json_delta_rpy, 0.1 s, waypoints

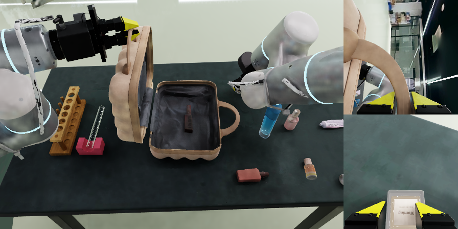R 816 -227 23, 43 24 -87, 48 -88 0, 31. L 649 123 376, 35 -94 -2, -2 -3 100, 14. Camera 99 20 699, 65 2 -76, 0 -100 -3

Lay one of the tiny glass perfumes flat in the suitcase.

{"right": {"position": {"x": -4.2, "y": 28.4, "z": 58.2}, "rotation": {"roll": -0.4, "pitch": 0.0, "yaw": 6.9}, "grip": 0.00}, "left": {"position": {"x": 0.4, "y": 0.1, "z": 0.3}, "rotation": {"roll": 0.8, "pitch": -0.1, "yaw": 0.3}, "grip": 0.00}}
